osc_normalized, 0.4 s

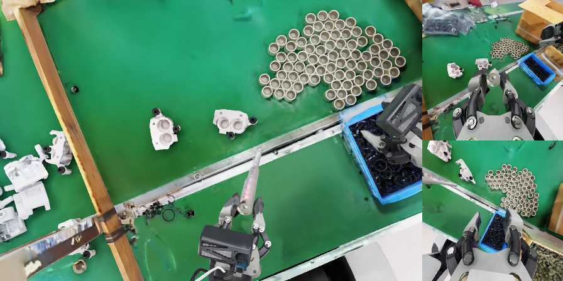R 453 -137 220, 55 33 -77, 52 -85 1, 52. L 397 121 240, 78 -49 -39, -48 -87 14, 24. Camera 488 143 820, 5 0 -100, -33 -94 -1

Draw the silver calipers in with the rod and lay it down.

[0.000, 0.000, 0.000, 0.000, 0.000, 0.000, 0.14, -0.288, -0.073, -0.168, -0.061, -0.122, -0.427, 1.00]
